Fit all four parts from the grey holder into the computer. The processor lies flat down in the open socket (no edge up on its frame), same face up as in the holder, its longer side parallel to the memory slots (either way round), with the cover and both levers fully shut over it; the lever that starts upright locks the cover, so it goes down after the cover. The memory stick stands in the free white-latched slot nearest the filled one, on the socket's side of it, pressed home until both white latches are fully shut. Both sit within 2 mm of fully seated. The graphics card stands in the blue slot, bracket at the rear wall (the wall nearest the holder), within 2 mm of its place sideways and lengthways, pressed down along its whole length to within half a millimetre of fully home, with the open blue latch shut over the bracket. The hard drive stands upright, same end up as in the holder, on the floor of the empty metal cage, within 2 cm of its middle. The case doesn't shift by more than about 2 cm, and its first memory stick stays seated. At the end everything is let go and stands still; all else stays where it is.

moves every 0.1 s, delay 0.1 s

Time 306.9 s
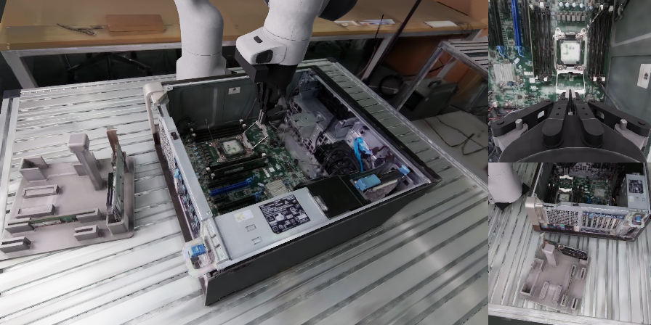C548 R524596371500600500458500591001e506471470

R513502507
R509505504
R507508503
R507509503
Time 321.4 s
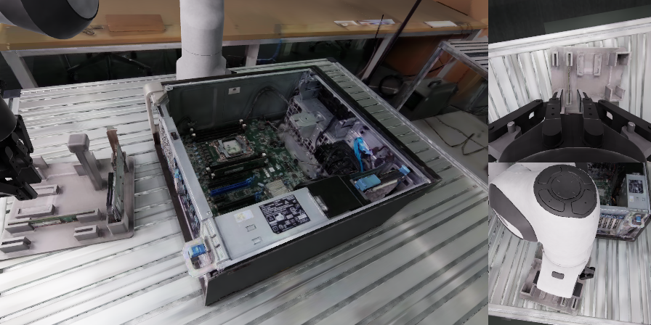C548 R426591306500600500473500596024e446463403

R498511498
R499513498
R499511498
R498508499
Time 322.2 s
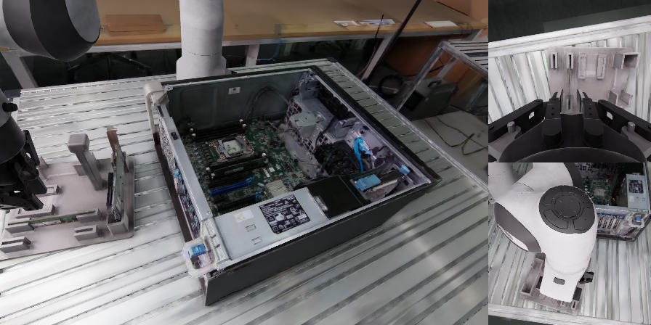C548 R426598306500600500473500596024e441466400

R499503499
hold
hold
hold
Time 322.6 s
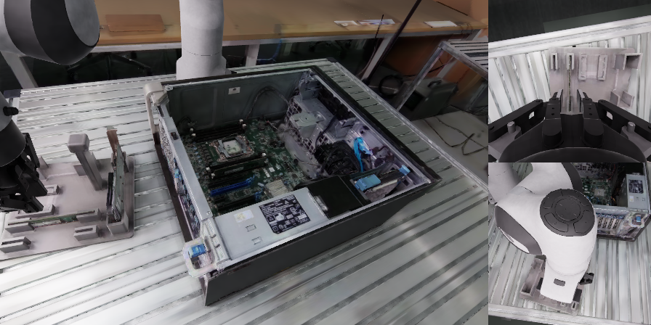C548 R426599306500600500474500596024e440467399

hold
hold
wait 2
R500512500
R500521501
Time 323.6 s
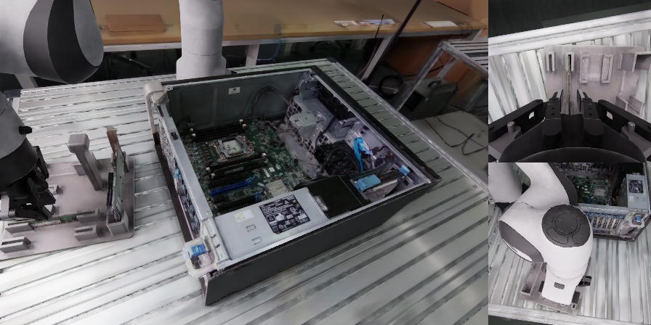C548 R426608306500600500474500596024e436471396

R500511499
R499508500
R499506499
R500504500
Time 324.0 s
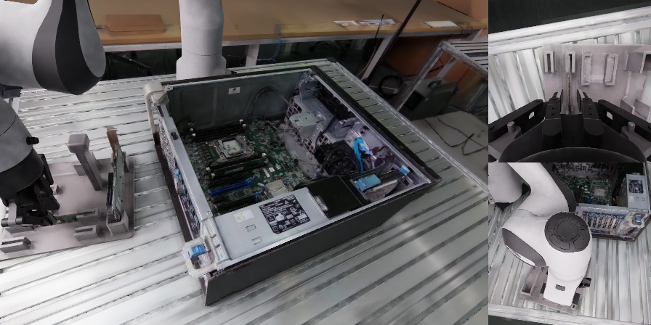C548 R426611306500600500474500596024e434473394

R500505499
R500506500
R500505500
R499502500
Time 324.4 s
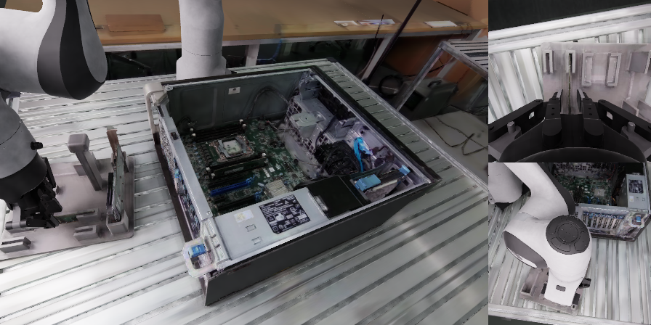C548 R426614306500600500474500596024e433474393

R499499499500501500476
R500499500500501500476
R500500500500500500479
R500500500500500500489
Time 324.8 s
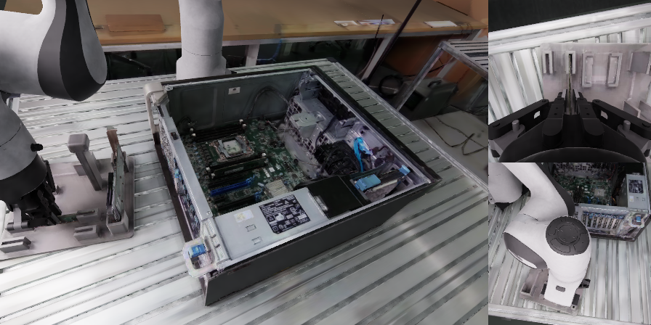C548 R426614306500600500474500597007e433474393

hold
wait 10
R500489500
R500478500
R501461501
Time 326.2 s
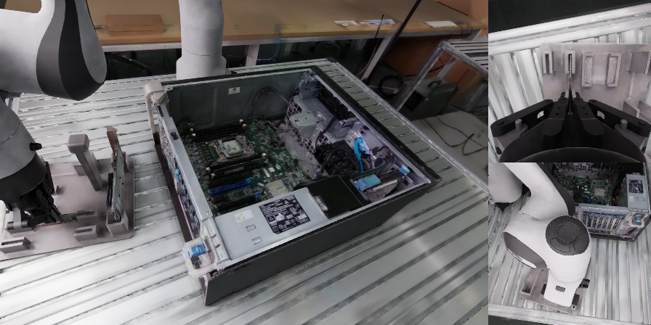C548 R425612306500600500475500597002e434473394

R501454502
R501447503501498500497
R500443503501497499497
R502440503
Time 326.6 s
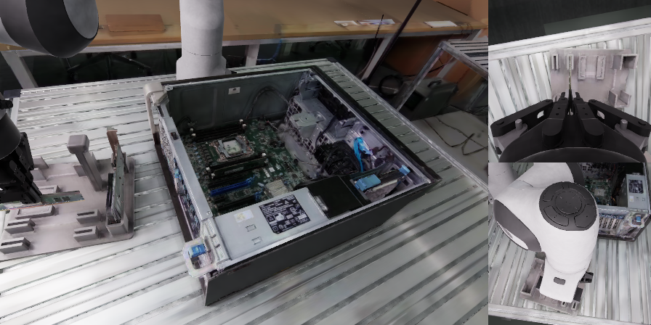C548 R425590305499600500473500596002e447463402

R502441503500498499497e555477513
R506449505500497500497e562481507
R510457507
R517472511501498500497
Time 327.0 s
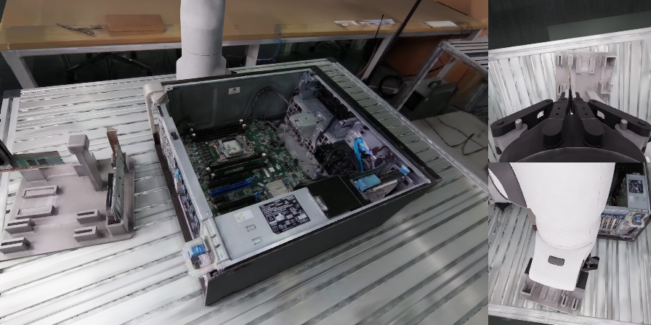C548 R427570306499600499471501596002e466456406

R520481513
R527493516501498499497e550501507
R531499517e542502512
R532503518
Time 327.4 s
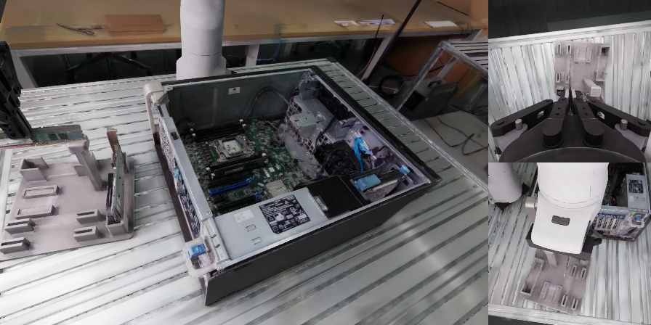C548 R436563310500600500469500595002e490455408

R530502519500499500497
R532500519500498501497
R532501519
R531501519500498500497
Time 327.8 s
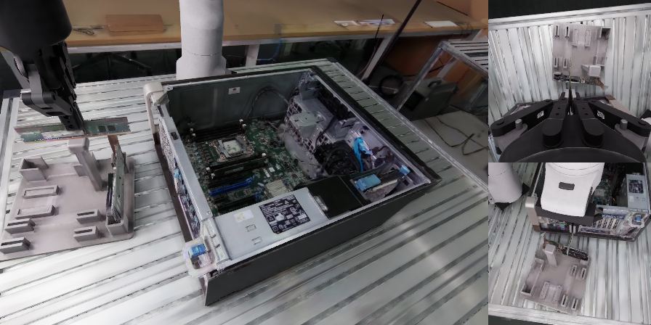C548 R451563318499600500467500595002e505457416

R530501518e522507525
R530501518e519507526
R531502519
R531502519501499500497
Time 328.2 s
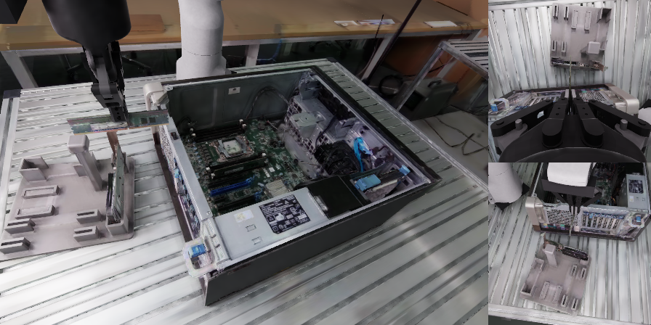C548 R464564325500600499466501594002e515461426

R531501519
R531501518500499500497
R530501518
R531501519500499500497
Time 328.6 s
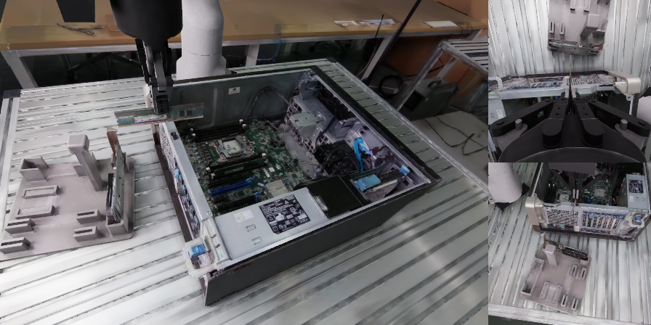C548 R475563331500600499464501593002e521465436

R531501519
R530502518501499500497e503511530
R529503518e501511529
R527507516500499500497
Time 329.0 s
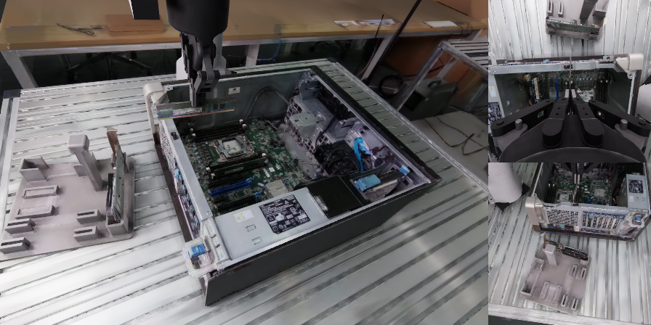C548 R490564338500600500463500593002e525471449

R524510516
R521517514501499501497
R520520512
R516525509500499501497
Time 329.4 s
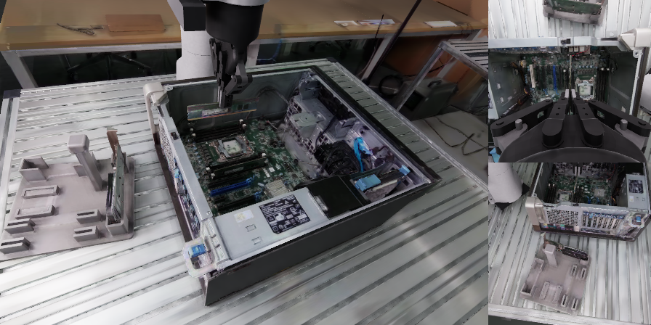C548 R499568343500600500461500592002e524474457

R514529509
R512534508500499500497
R512535507
R509535505501499500497
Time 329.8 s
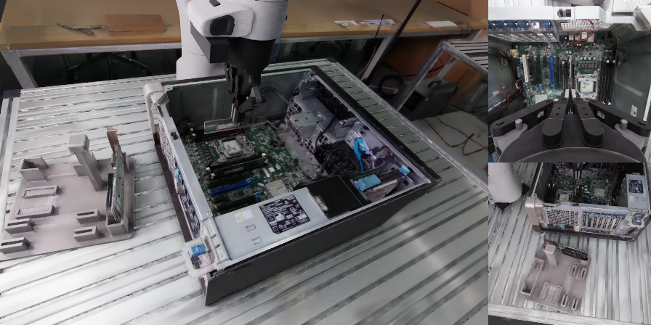C548 R506579347500600499460501591002e523473457

R508536505
R505533503
R502529501
R500523501
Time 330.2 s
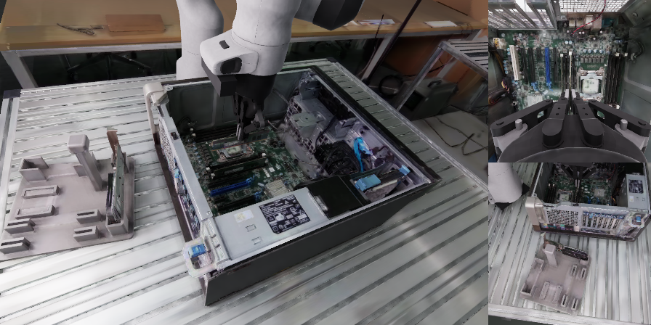C548 R509593349500600500459500591002e522469449

R500514501
R500511501
R499511500
R499514501
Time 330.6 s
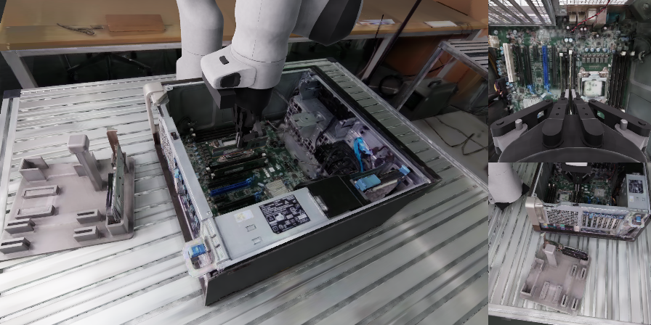C548 R509597349500600500459500591002e522467444

R498511500
R499509500
R500509500
R500509501e505502492
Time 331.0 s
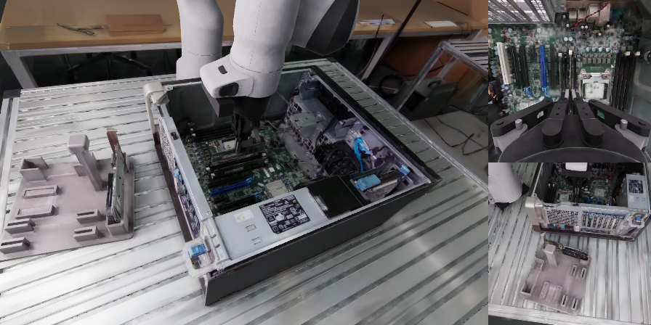C548 R509601349500600500459500591002e522466439

R500509501e506502492
R499506501
R499503500
hold
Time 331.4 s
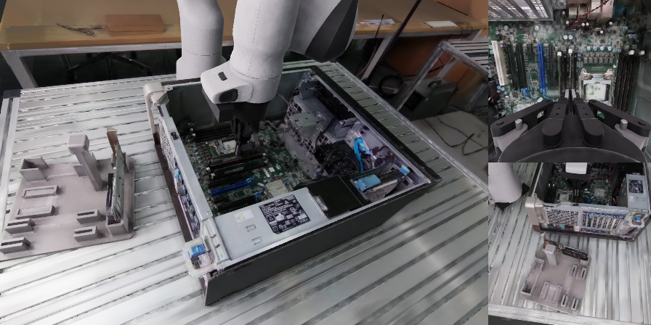C548 R509604349500600500459500591002e523466437

hold
R499501501
R499501501
R499501501
hold
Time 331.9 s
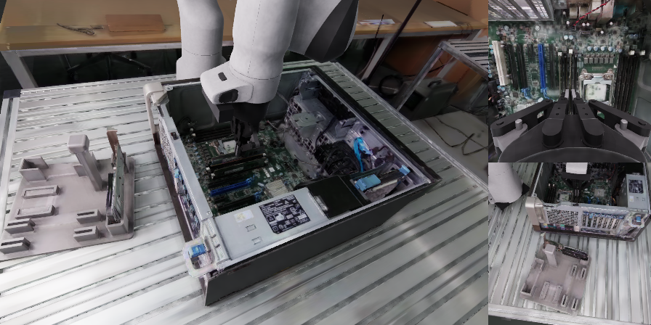C548 R509604349500600500459500591002e523466436

hold
hold
R499505500
R499509501
R500508500
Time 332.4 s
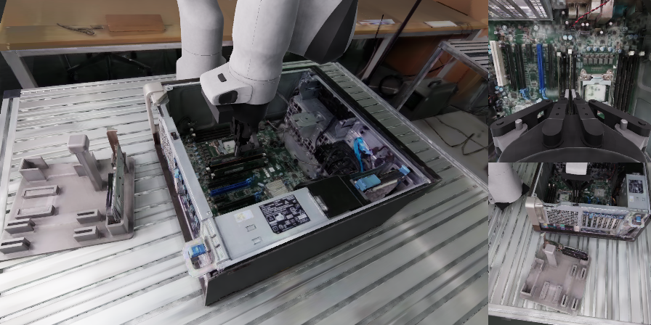C548 R509605349500600500459499591002e523466436

R501506499
R501506499
R501506500
R500505500e505503497
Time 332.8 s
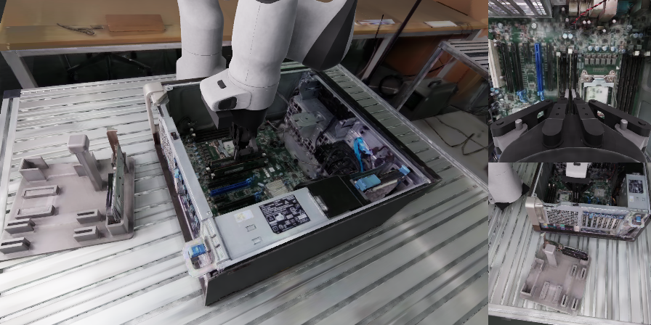C548 R509608349500600500459500591002e523466432

R500504500e506504500
R500504500
R500503500
R500504500
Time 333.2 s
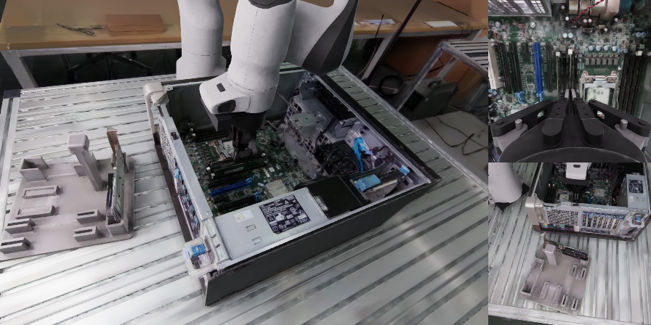C548 R509609349500600500459500591002e525466431

R500505500
R500504501
R500504501
R500504501
R500504501
R500504501
R500504501
R500504501
R500504501
R500504501
R500504501
R500504501
R500504501
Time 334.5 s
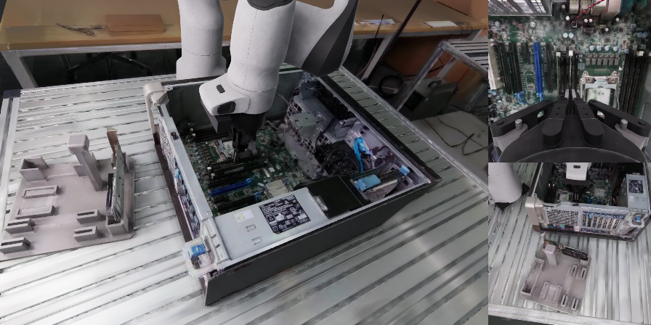C548 R509609349500600500458500591002e525466430

R500500500500500500497
R500500500
hold
hold
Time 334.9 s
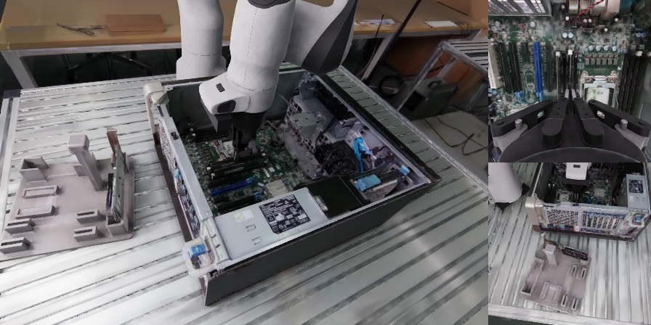C548 R509609349500600500458500591002e524466431

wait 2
R500500500
R500501500
R500502500
R500503500
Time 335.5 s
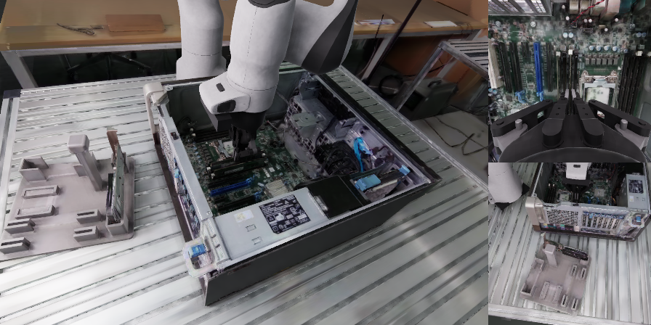C548 R509609349500600500458500591002e524466431

R500503500
R500503500499500500497e505504501
R500503500e506504502
R500502501
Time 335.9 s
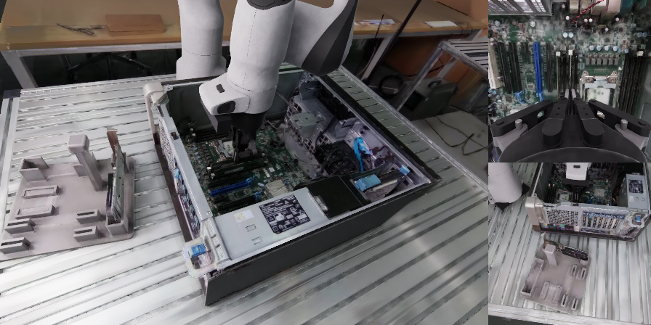C548 R509609349500600500458500591002e525466430

R500502501
R500502501
hold
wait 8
R500501501500500501514
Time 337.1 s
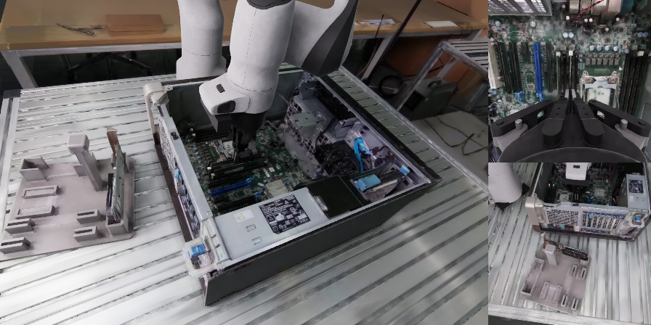C548 R509609349500600500458500591002e525467431

R500500501
hold
R500500500500500500493
R499500500500500500490
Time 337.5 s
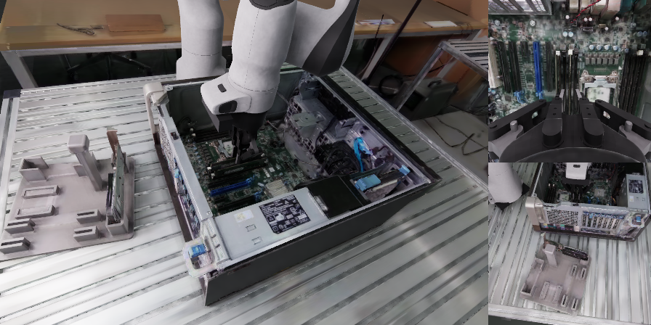C548 R509609349500600500458500591015e526467432

R499500499500500500493
hold
hold
hold
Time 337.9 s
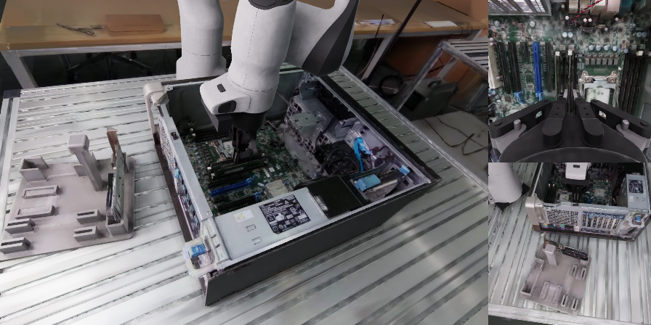C548 R509609349500600500458500591006e526467432

hold
R499478500500501500500
R498457499
R494451499500509500500
R488462499501517501500
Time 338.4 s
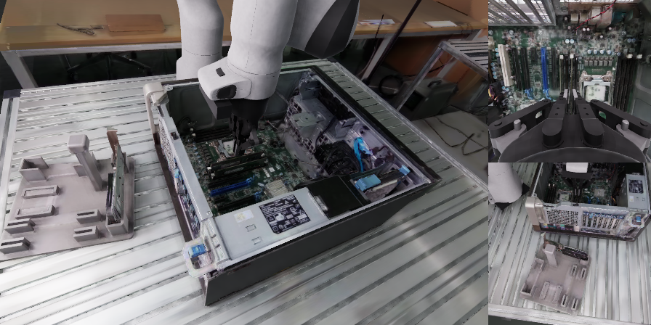C548 R508599348500600499461501592006e524468441

R481472496501520501500
R483471493501519500500
R486470493501518501500
R485471494501519501500
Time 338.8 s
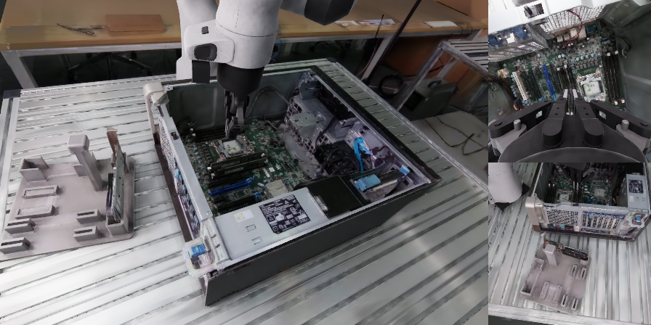C548 R502586346499600500488500599006e528474451

R483472493501519501500
R482475493501519500500
R481479492501518501500
R480482491501518501500
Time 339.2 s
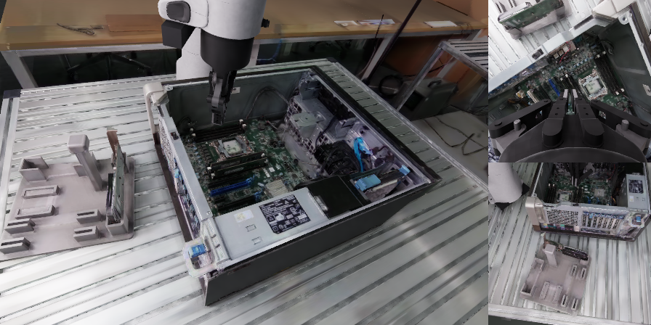C548 R495575342498600501516499599006e532477451

R476487490501519501505
R475490488501519500505
R472495487501519500509
R472499486501518501505
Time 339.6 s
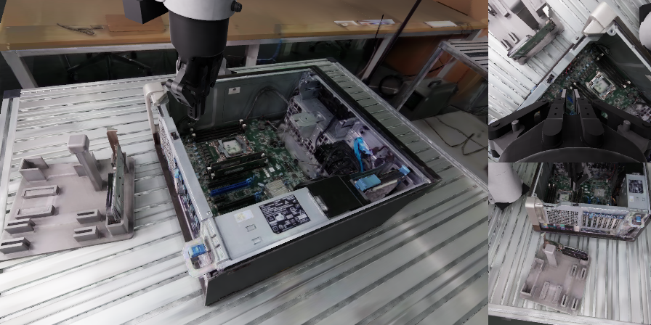C548 R485570338498600502543499590012e535478442

R471502485501518501508
R471502485500519501505
R471502485500519500510
R470502485501518501505e488488466
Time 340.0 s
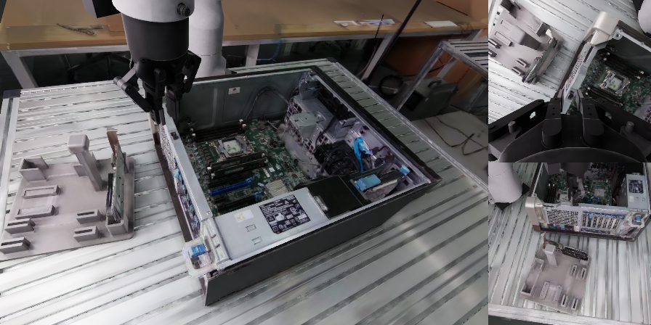C548 R471570332498600503569499573022e535475427

R471502484501518501509e485488466
R470502483501519501500
R471504485500519500509
R472507486501519501505
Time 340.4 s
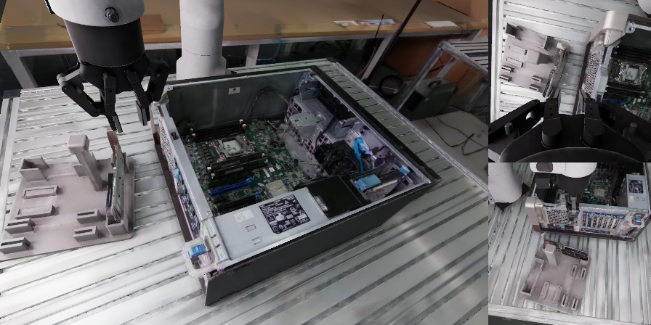C548 R460571327498600505584499554031e531472415

R479513487500517500500
R485516489500514500500
R489517492500511500500
R494509495500506501500
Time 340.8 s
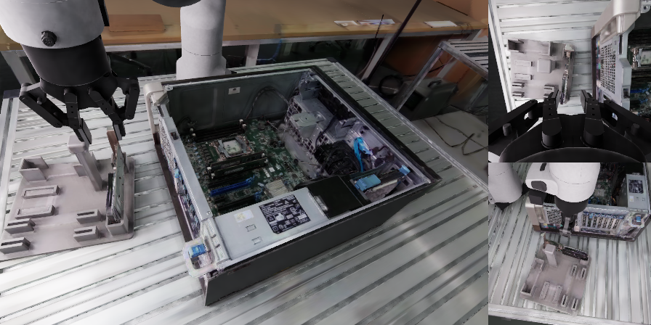C548 R450576322498600506595500532036e527471404

R499508496499503500500
R501509497
R499512499500502500500
R498510499
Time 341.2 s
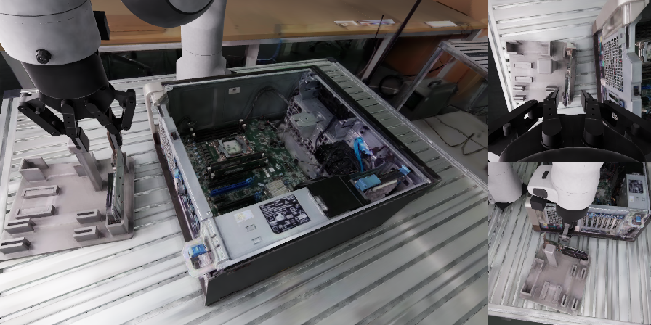C548 R450580322498600506596500529036e526472401

R499507498499502500500
R500507497
R499508498
R499508499500501499500
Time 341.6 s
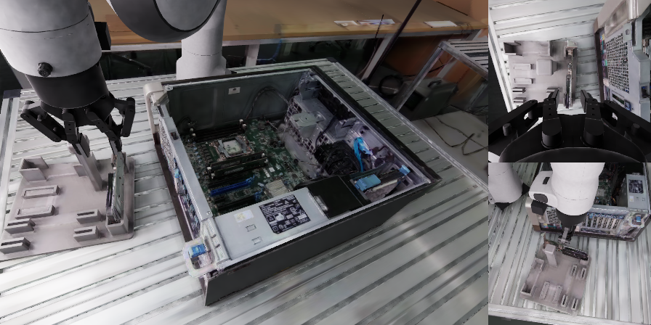C548 R449582321498600506596501527036e525472399

R499504498
R500501498
R501500498
hold
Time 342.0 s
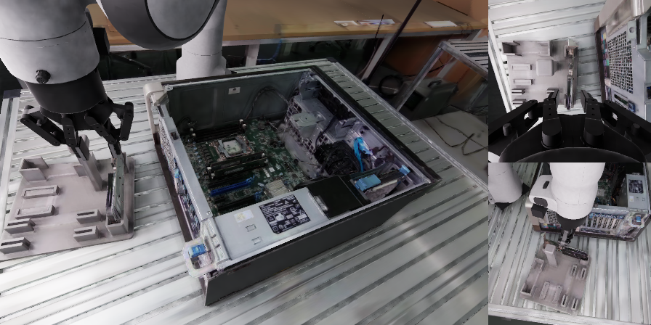C548 R449583321498600506596500526036e524472397

hold
hold
R501512499
R500524498499501500500
R499532499
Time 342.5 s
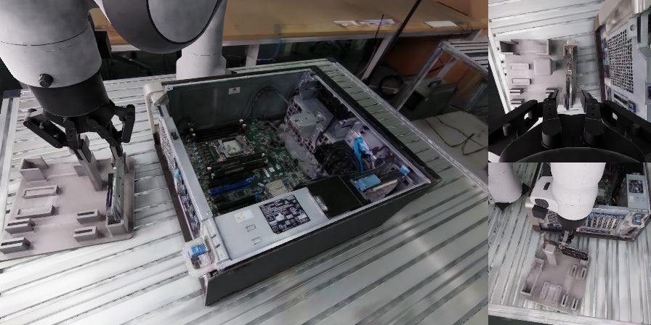C548 R449588321499600506597500526036e523472396

R498527498
R500518497
R500514497
R500512499
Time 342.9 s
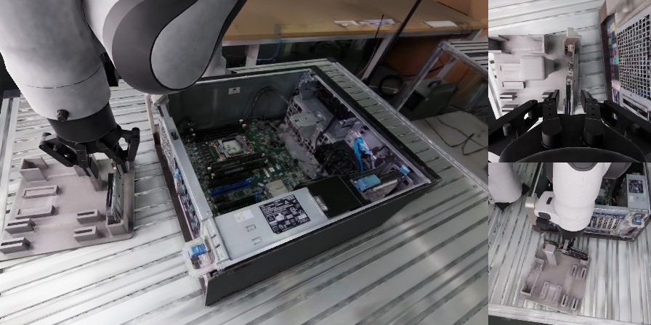C548 R449596321499600506597500525036e522474390

R499512499
R499510499
R499509499
R499507499
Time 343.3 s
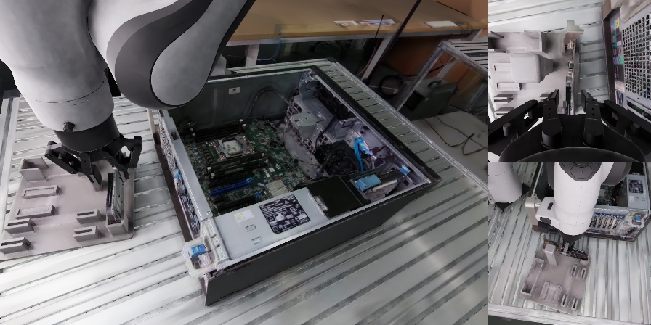C548 R449600321499600506597500525036e521475388

R499507499
R499507499
R499505499
R499503499
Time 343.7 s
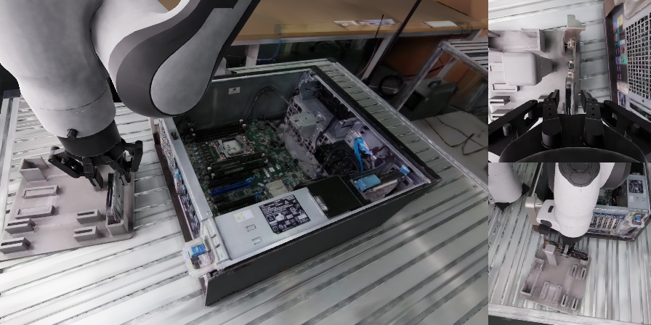C548 R449603321499600506597500525036e521475387

R500501499
R500502499500500501464
R499501499500500501464
R499501500501501500467
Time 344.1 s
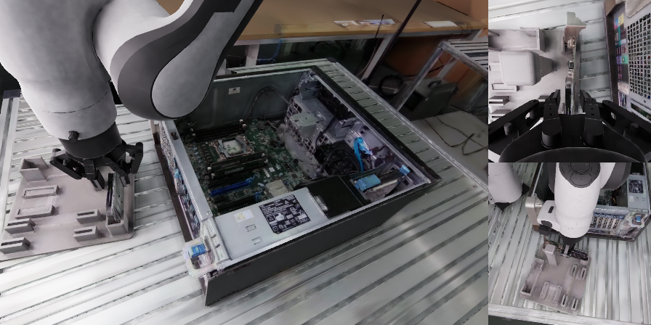C548 R449603320498600506597500526028e521476386

R499500500501501500477
R499500500500500500485
R500500500500500501485
R500500500500500500485
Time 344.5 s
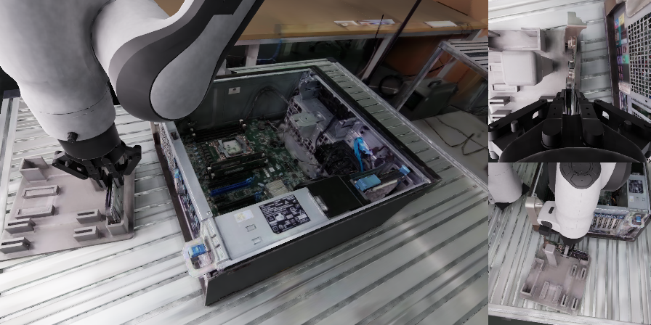C548 R449603320498600506597500525014e521476386

hold
hold
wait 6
R500489500
R500479500
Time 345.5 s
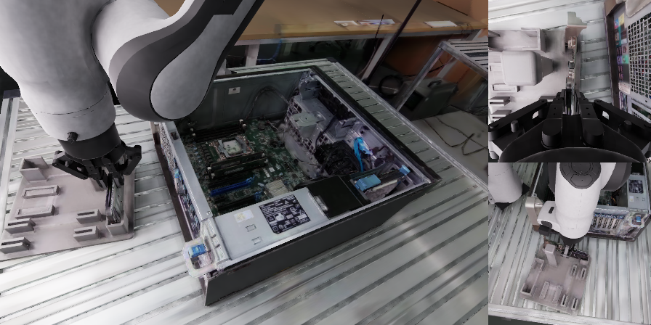C548 R449603320499600506597500525014e521476387

R501469500
R502470501
R502459502
R501447501
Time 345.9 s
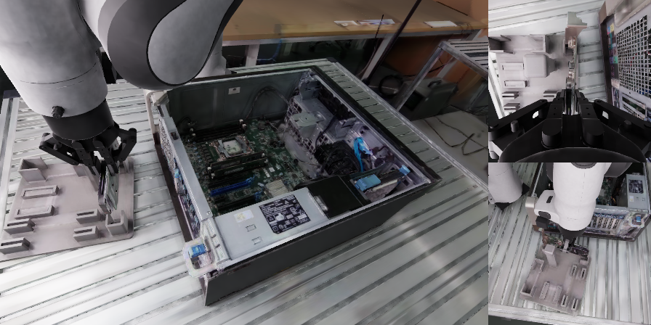C548 R449590320499600506597500525014e523473394

R502444500500494500490
R501454501500488500490
R500464502500484500490
R500466502500482499490
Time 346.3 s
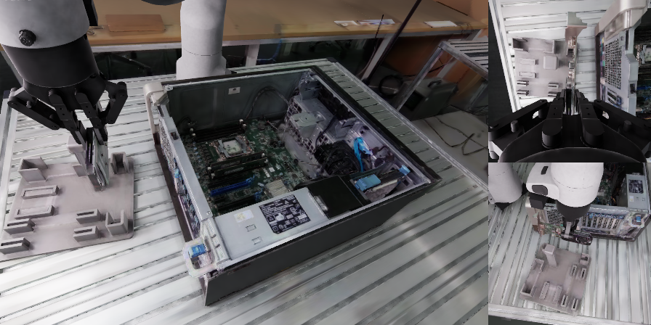C548 R449572320498600505593500537014e525470403

R505469501500482499490
R509473502500482499490
R515481504500481500490
R518485505499481500490
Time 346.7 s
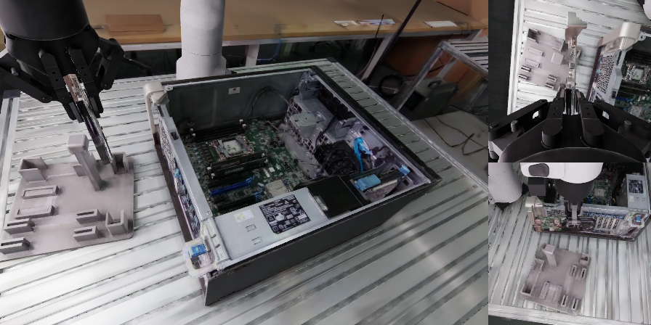C548 R451560321498600505580499561014e525468410

R525492506499481500490e504498527
R529496507500481499490e504498528
R532499508500481499490
R531499507499482499490
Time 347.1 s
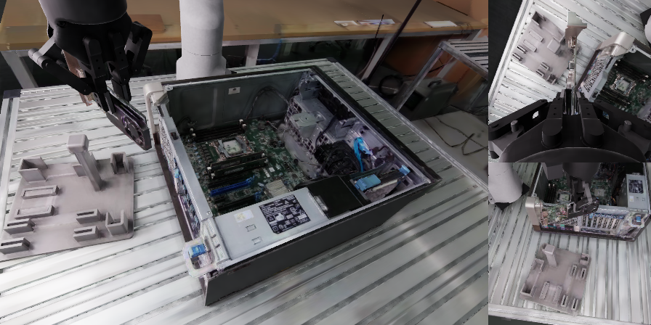C548 R462557323498600504559498581014e526468420

R531499508499482500490
R534500507499481499490
R533500507499481499490
R532500507499482499490
